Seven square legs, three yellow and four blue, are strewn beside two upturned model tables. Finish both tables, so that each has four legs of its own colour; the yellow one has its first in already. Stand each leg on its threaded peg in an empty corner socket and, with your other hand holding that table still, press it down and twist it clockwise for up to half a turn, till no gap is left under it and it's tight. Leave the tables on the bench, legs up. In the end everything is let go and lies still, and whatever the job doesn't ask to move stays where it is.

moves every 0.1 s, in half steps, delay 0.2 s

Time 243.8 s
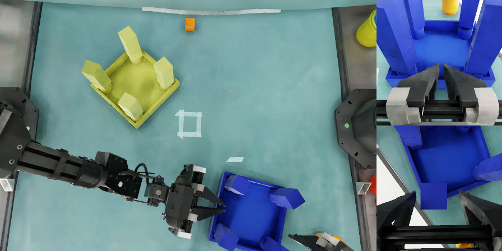C577 R551642215472593525556494583061 L524657237592533478476500403005

R488474493469502469500 L486528507504500509500
R487474491469502469500 L487528506504500509500
R487474491468502467500 L487526506502500508500
R486476494479464479500 L487528506502500508500
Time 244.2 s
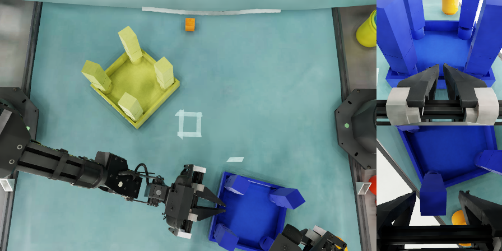C577 R551641215495599509556495583061 L524657237592533478476500403005

R485480496489426492500 L486528507502498508500
R486484494494404501500 L486528507502498508500
R487484491495398503500 L487528506504500507500
R486486494495398503500 L487528506504500507500
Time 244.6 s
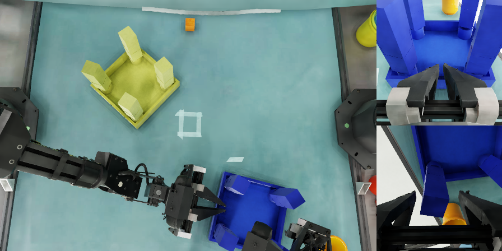C577 R552640215502600503512497599061 L524657237592533478476500403005

R486486494496398502500 L487528506502500508500
R486486494495398503500 L487526504502500508500
R487488495497398504500 L488526508504500507500
R488488493496412504500 L487528506504500507500
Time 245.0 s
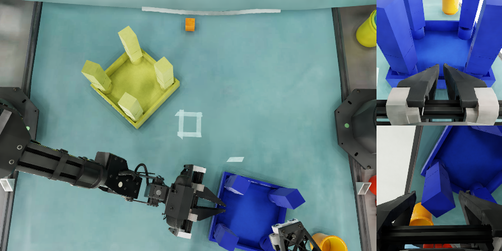C577 R552640215502600503455499589061 L524657237592533478476500403005

R486488494496424504500 L487528506504500507500
R488488493497454504500 L487528506502500508500
R490488494497480504500 L486528507502500508500
R489488492497494504500 L488528508504500507500
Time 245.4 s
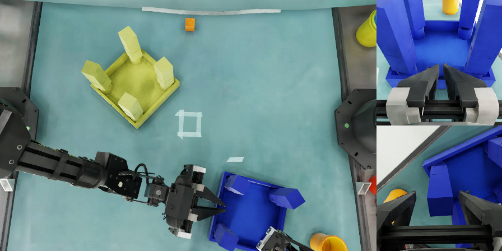C577 R552640216502600502419500559061 L524657237592533478476500403005

R489488492 L487526506504500507500
R489488492 L487526506504500507500
R489488492 L487526506502500508500
R490490494 L487526504502500508500
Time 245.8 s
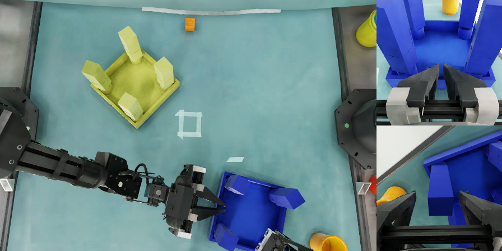C577 R552640216501600502418500557061 L524657237592533478476500403005

R494492496 L488528508502500508500
R497496499 L488526508504500507500
L487526506504500507500
L487526506502500508500
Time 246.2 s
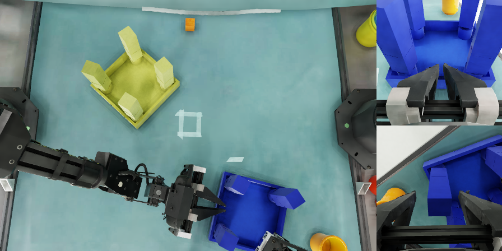C577 R551639215500600502417499556061 L524657237592533478476500403005

L487528506502500508500
L488526508504500507500
R496500504500504500492 L487526506502500508500
R492500506500508500492 L487528506502500508500
R494500505500506500484 L487526506502500508500
R496500504500506500484 L488526508504498507500
R498506505500504500484 L486526507502498508500
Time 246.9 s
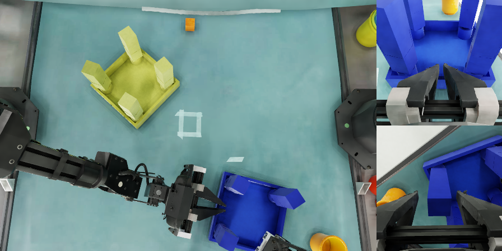C577 R551639215500600501418499557049 L524657237592533478476500403005

R499512507501504497484 L487528506502500508500
R502518508503504496484 L487528506502500508500
R503522510504504496484 L486528507504500507500
R507526510504504496492 L486528507504500507500
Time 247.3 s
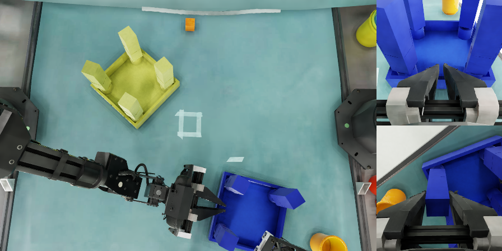C577 R550639215500600501418499557030 L524657237592533478476500403005

R507526510504504496492 L487526506502500508500
R507526510504504496492 L487526506502500508500
R507526510504504496490 L486530507503500510500
R505526511504522496490 L488526508502500508500
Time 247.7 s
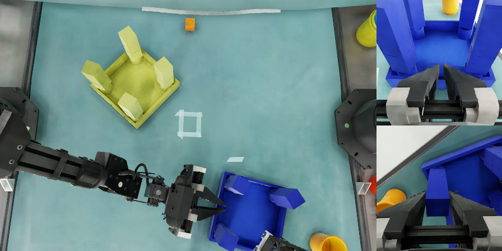C577 R550639215500600501418499558030 L524657237592533478476500403005

R508526512506540495490 L488526508502500508500
R508528512506550495490 L488528508502498508500
R507528510504554496490 L487528506504498507500
R507528510504554496490 L486528507503500510500
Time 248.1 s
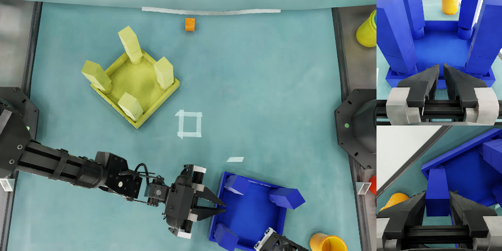C577 R550639215500600501430499572030 L524657237592533478476500403005

R508528512506554495490 L487528506503500510500
R508528512506554495490 L487528506504500507500
R510528511506554495490 L487528506504500507500
R507526510504552496490 L486530507503500510500
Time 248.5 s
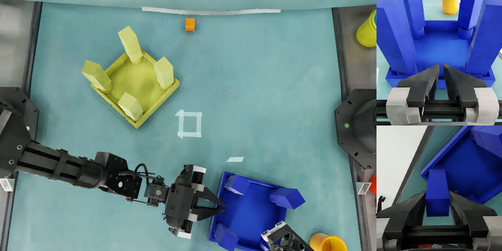C577 R550639215500600501462499592030 L524657237592533478476500403005

R507526510504552496490 L487526506502500508500
R509524509504552496490 L487528506504500507500
R509524509504554496490 L488528508502500508500
R509524509504552496490 L486528507502500508500
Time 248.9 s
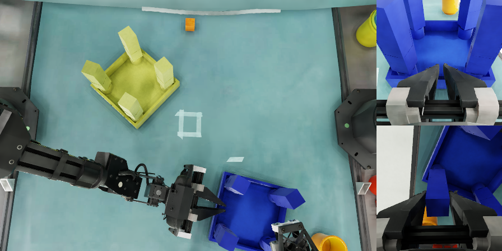C577 R549640215500600502494498600030 L524657237592533478476500403005

R506522508504552496490 L486530507503500510500
R509520509504534496490 L486528507502500508500
R507520510504516496490 L487528506504500507500
R509520509504506496490 L487528506504500507500
